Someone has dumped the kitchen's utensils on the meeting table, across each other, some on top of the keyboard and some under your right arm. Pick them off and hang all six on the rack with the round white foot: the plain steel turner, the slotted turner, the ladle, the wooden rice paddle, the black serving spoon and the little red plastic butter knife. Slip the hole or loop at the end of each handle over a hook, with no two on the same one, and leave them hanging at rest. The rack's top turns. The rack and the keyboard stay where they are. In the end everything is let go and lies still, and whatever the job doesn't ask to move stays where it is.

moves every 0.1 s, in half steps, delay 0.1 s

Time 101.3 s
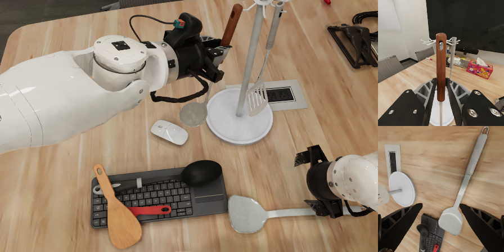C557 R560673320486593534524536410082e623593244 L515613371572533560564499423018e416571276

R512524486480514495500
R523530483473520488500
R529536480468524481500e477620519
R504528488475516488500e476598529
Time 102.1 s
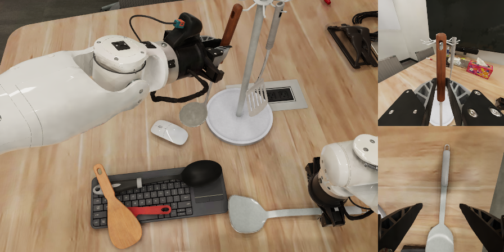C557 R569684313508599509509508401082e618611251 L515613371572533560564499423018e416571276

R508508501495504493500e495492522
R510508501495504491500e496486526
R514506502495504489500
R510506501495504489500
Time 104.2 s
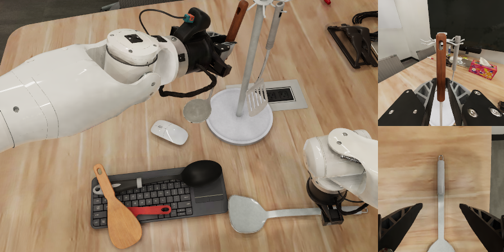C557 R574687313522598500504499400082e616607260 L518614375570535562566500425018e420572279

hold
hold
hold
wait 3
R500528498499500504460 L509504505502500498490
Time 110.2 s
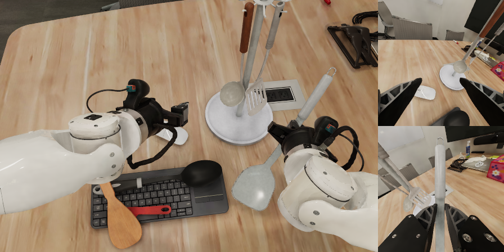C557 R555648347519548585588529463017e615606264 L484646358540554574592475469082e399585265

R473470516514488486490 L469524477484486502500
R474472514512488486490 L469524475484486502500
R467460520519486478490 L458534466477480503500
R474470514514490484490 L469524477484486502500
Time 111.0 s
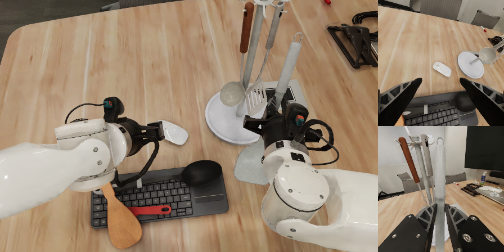C557 R542633353512523597598511486017e610609271 L467658347520575563597474500082e396586261

R469466520519492482490e482522514 L461534462477480505500
R474476514512494486490e485522508 L470526471483484504500
R487492520507496493490 L468526471483484504500
R493498533507498495490 L459534460477480505500
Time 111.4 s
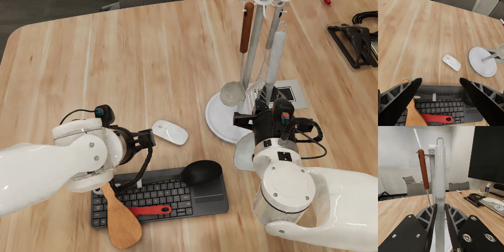C557 R537628356508512599600502492017e607612274 L461663341510583555596478515082e395586260

R498500528505500495490 L466526471483484504500
R500498514 L466526471485484504500e495516493
R499498504 L463532464481482505500e495518493
Re499514492 L469530465483484504500
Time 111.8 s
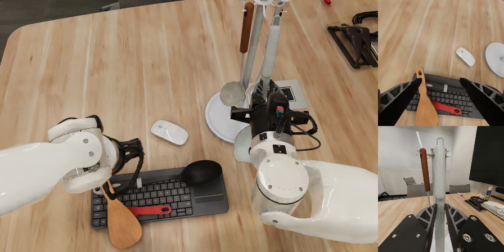C557 R536628360508510599600500492017e606613275 L453669333500590544594485530082e395588259

Re499516492 L482514483492492503500
L484514486492492503500
L482516481492492503500
L482518481492492503500
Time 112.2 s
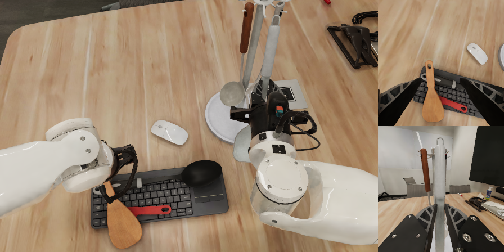C557 R536628360507509599600500493017e606615274 L448672329495593537592490538082e394589259

L486516482492492503500
L490512486493494503500
L492510489496496501500
Re499514490 L490512488496496501500
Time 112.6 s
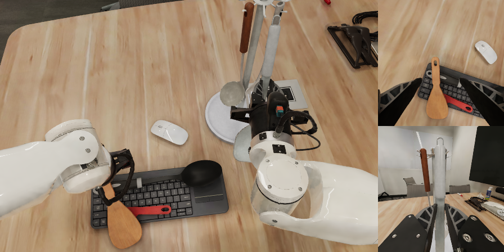C557 R536628360508509599600500492017e606615274 L446674327492594533590493542082e394589259

Re499516490 L490512488494494501500
L492512489494494501500
L493508493
L497506493
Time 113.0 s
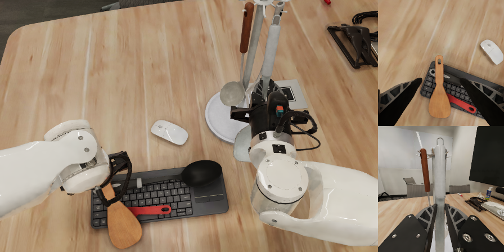C557 R536628361508509599600500492017e605616273 L444675325490595530589495545082e394589259

L499504496
L501504496
L501504496
L501504496
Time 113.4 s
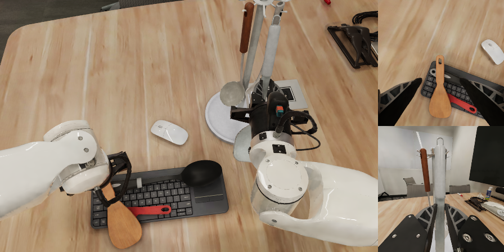C557 R536628360508509599600500492017e605617273 L443675325490595529589495546082e394589259

L500504498
hold
hold
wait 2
R492500501 L509522481499502494460
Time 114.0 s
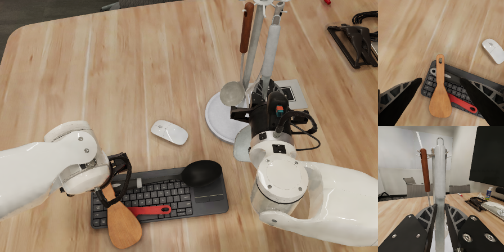C557 R536628360508509599600500492017e605617273 L443676324490595529589496546082e394590258

R486498502500498500490 L519544462498504488460
R490498501 L513536465497502492470
R488498502502498500490 L508534485499500496488
R483498504502498498490 L507546497
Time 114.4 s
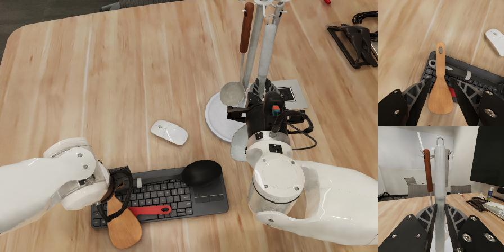C557 R534628361507509599600500493017e604618274 L446682319496596528589491545039e393592256

R489502508e490520497 L500550498
R498504514e493520493 L497540504e504524503
R504510517 L499528506e502520500
R504508517 L501520504
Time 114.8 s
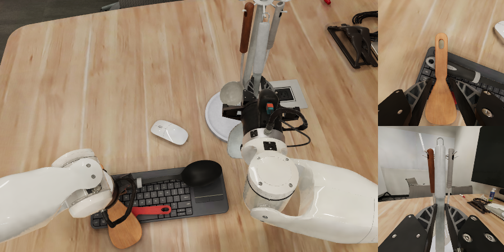C557 R532628363506508600600499494017e602621274 L446691319496596527589491545037e394596258

R502506516 L501508504502502498463
R502504516 L499502504502502498463
R501504520506500501490 L500500500500500500475
R503506523510500501490e493520491 L500500500500500500476
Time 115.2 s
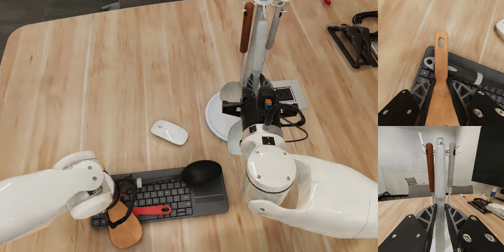C557 R532629366506507600600499494017e601622274 L446693320497596528589490544025e394598258

R503514521510500499490e491524491 L500500500500500500476
R505514521512500500490
R507510523514494500490 L500482500
R509512521512486500490 L500462500
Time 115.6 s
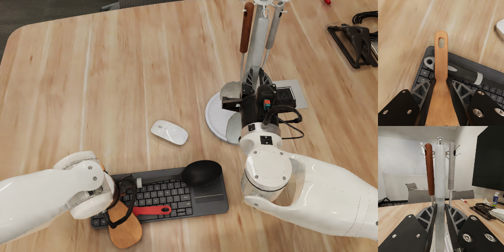C557 R532630371504497600600500496017e600624273 L446693319497596528589490545025e394597258

R516512518512482498490 L501444504
R516510514512484498490 L501444504
R514510512508488499490 L501452504
R512508516510482501490 L501472504
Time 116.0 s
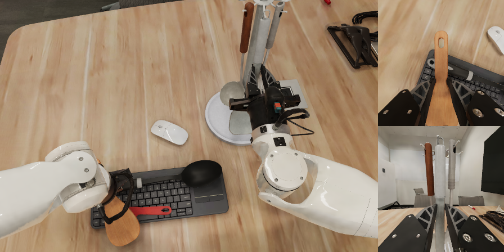C557 R534631375491488599600500509017e604622270 L446684319497596528589490545025e392594256

R512508518514478502490 L502490502
R518510517512476500490 L500496502
R516508512508474501490 L500496502
R521506511502476500490 L500496502
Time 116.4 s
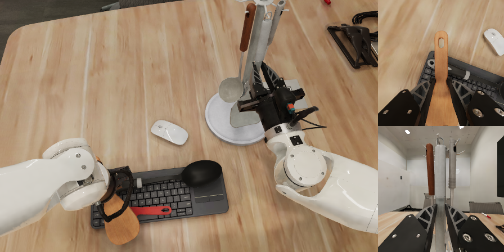C557 R534632378473479594596500527017e608619268 L446682319497596528589490544025e392593255

R519504509500474498490 L500496502
R519498507500474500490 L500496502
R519498509500476500490
R517496508502478500490e505498493
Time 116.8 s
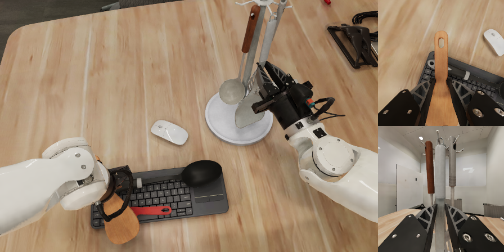C557 R536633379454479586588500547017e611616265 L446681319497596528589490545025e392593255

R517496508502480500490e501502496
R515498508500490500490
R509498505
R504496503
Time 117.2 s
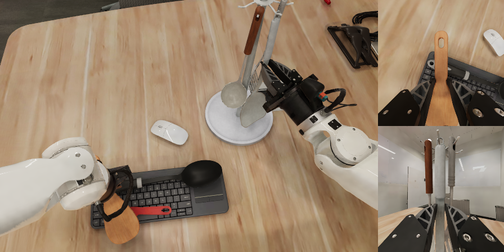C557 R538633380444479580582499557017e611615265 L446681319497596528589490544025e392593255

R504496501
R504496501
R502496502
hold
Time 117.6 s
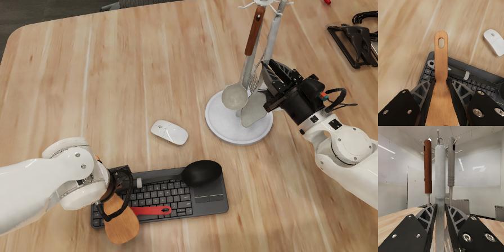C557 R539633380444479580582499557017e611615265 L446681319497596528589490544025e392593255

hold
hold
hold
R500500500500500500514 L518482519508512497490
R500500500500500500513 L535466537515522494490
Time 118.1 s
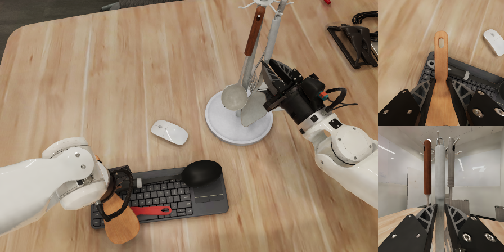C557 R539633380444479580582499557017e611615265 L447681320498596529590489543017e392593255

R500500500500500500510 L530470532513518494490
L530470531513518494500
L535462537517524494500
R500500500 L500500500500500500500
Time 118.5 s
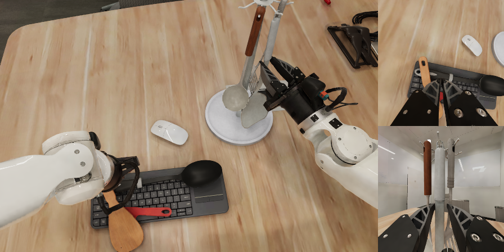C557 R539632380444478580582499557028e611615265 L454674327507592539594481527000e392592255

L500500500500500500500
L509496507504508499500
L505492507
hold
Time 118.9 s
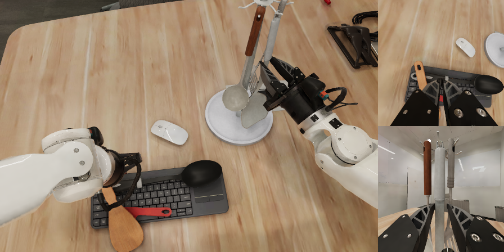C557 R539632380444478580582499557028e611615265 L455672329509591540595480524000e392591255

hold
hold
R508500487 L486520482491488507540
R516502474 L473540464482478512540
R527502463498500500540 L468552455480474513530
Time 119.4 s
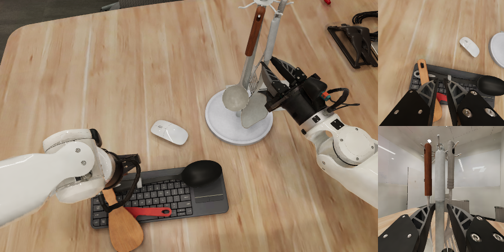C557 R540632378444478580582499557028e613613263 L453674326504593537594484530021e393592256

R534498456496498497540 L466550457482474516511
R544490458491498493540 L478550471486484510500
R552482463485496490521 L488550486491490505500
R540480471489496492509 L491540495495494503500
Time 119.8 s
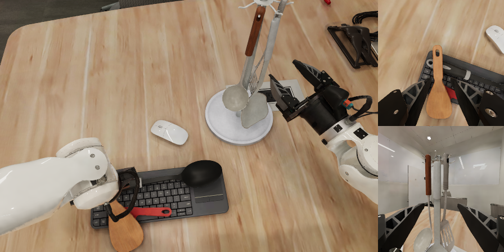C557 R548630370443484581582499558078e618605256 L447684319491596526589496545041e395594260

R542476476491498493500 L494532499
R546474472485496490500 L496530501
R550470477488496488500 L498530502
R550468475490496488500 L498524502e502520500
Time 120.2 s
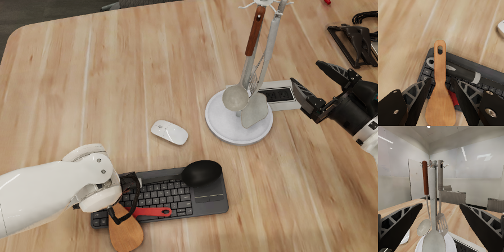C557 R558625365440496580580500560082e622592247 L447691319490596525589497546041e396597261

R555470471486498488500 L498520500e500518498
R552470475487498490500 L498516500
R548470474489496490500 L498510500500500500460
R554472473487496490500 L498504498500500500460
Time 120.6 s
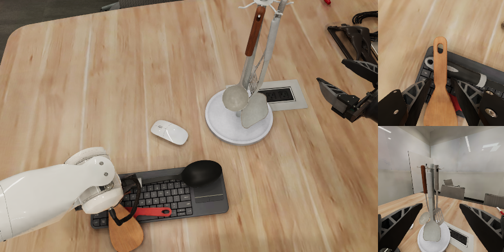C557 R568620359438509578578500562082e623581239 L446694320490596525589497546034e397599261

R556470476489498490500 L500504498500498500474
R532484488495500493500e494468485 L500504498498500500474
R508494499e496484499 L500504498498500500474
R500506500 L500484498
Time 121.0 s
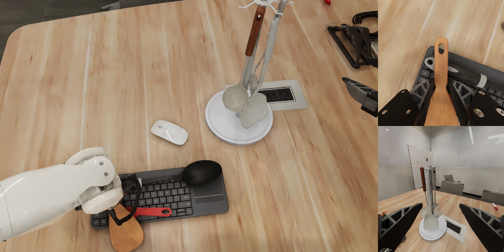C557 R577615355438517576577500563082e622574233 L446694320490596525589497546026e397599261

R500502500 L500468498
L499470504
L500476502
L500476500
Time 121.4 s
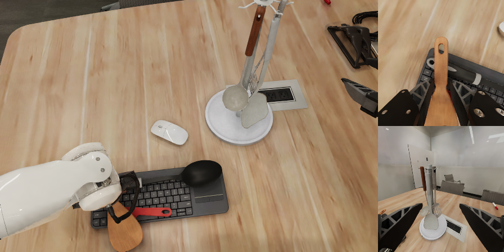C557 R576616355438517576577500563082e622573233 L446690319490596524589498546026e396598261

L502474502
L502480502
L500482502
L500484502
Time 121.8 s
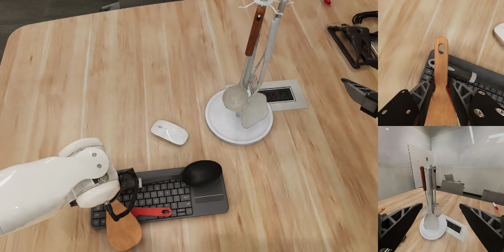C557 R576616355438517576577500563082e622573233 L446686319490596524589498546026e395596260

L500484502
L502484502
L502488502
L500494500
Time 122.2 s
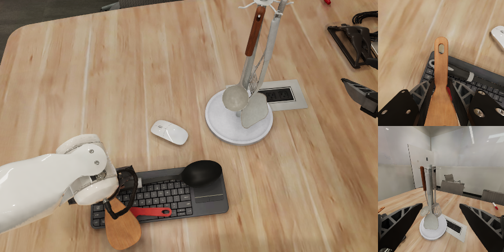C557 R576616355438517576577500563082e622573233 L446683319490596524589498546026e395595260

L500496500
hold
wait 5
L521480523511512495490
L542462544520526491490
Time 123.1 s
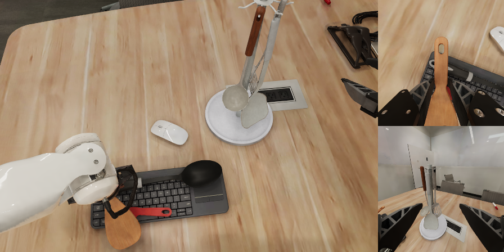C557 R576616355438517576577500563082e622573233 L447682320491596526589496545026e395594259

L551452552524530489490
L548454549524530489490
L546452549521530491490
L543450551521530493490
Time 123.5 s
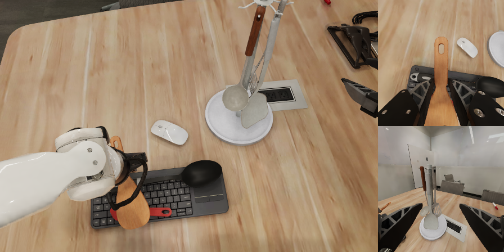C557 R576616355438517576577500563082e622573233 L457672331505591542596484522026e394593259

L543448553521530493490
L541448550521530493490e500504500
L541448552523530493490e502506502
L542452548521530493490
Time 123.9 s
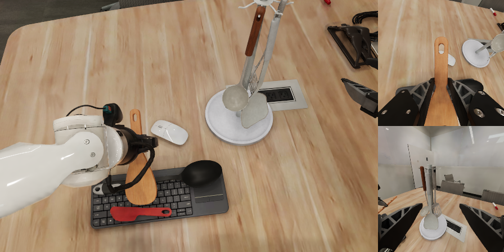C557 R576616355438517576577500563082e622573233 L467661342521582553597477496026e395591259

L540450546521530495490
L540444548523530495490
L540444546521530495490
L540444544521530495490
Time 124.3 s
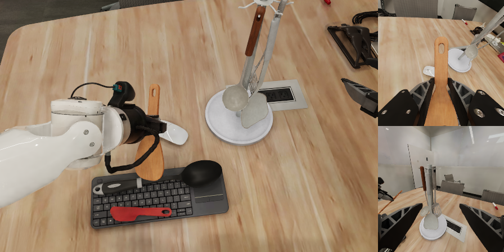C557 R576616355438517576577500563082e622573233 L476650351538572558592476469026e396590261

L542442544523528495490
L542442542523528495490
L545440541523530495490e516508518
L543440540523528495490e517510521
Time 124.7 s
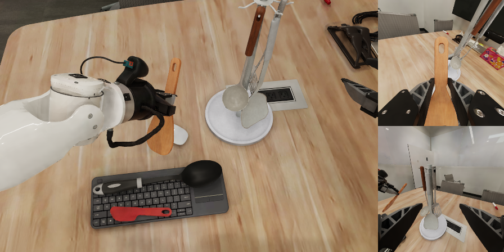C557 R576616355438517576577500563082e622573234 L485639359552561559583479448026e398589264

L545444537523526491490
L547440537525526491490
L548440535525526491490
L550434535526526490490
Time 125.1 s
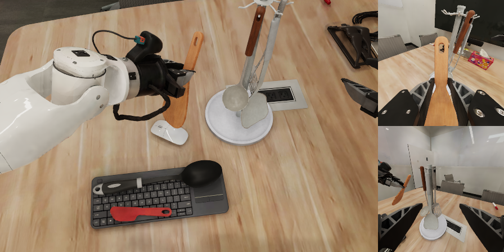C557 R576616355438517576577500563082e622573234 L497625367569546556567488426026e403590270

L550440533524522489490
L550444531523520491490
L537468523515512494490
L518488519507504497490e520512515
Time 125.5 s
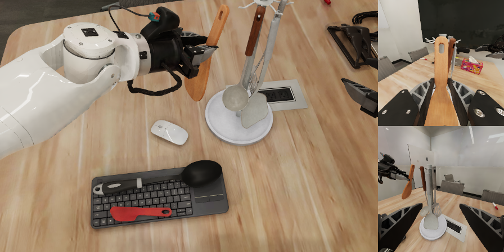C557 R576616355438517576577500563082e622573234 L507614372580533550554497416026e410589275

L512500512
L513504508
L511502506502502500490
L509500507
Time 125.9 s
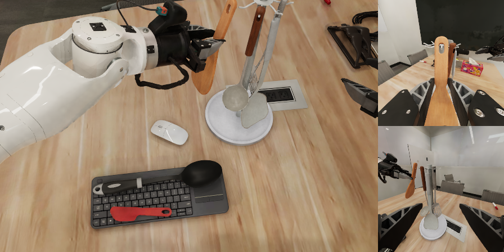C557 R576616355438517576577500563082e622573234 L511612375582530549552499414026e413590278

L511502508500502498490
L509502505
L502502502
hold
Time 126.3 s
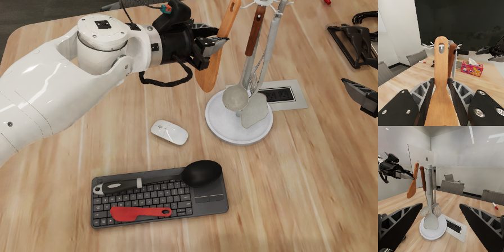C557 R576616355438517576577500563082e622573234 L513612376582530548551499414026e415590279

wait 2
L506504503
L509506507500504500490
L513508508
L510508512
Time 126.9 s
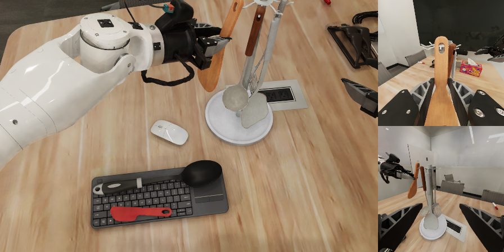C557 R576616355438517576577500563082e622573234 L514612376583529547549499413026e417591280

L515510510
L515510508
L515512510503500496490
L516512512505498493490
